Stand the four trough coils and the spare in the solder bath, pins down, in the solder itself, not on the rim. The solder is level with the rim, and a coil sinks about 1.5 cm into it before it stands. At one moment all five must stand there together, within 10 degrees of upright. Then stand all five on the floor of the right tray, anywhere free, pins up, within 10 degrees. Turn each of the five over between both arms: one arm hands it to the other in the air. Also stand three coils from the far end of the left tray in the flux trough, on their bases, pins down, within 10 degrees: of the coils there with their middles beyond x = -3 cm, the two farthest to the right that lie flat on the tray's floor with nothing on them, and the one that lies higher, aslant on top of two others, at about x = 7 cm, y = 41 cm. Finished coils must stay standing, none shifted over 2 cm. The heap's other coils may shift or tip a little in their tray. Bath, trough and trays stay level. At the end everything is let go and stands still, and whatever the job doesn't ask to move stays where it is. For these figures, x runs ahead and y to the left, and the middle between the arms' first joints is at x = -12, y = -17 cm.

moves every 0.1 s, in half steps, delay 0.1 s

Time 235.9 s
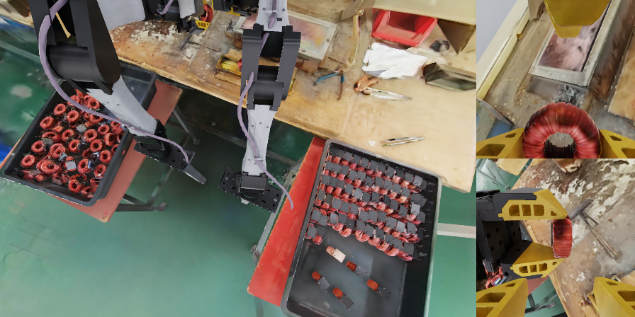C575 R486607396426558534567557547046 L474619403583541538509558419047

R469528519498500501508 L501500502500500500490
R451548527
R436572528490500502500
R442584518480502500500
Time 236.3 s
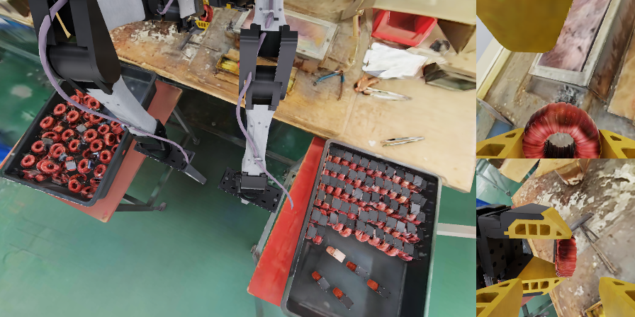C575 R483606399426555538567554551054 L474619403583541538509558419047

R458584515478504499500
R476582511478504499500
R481576507480502500500
R486572504482502499500
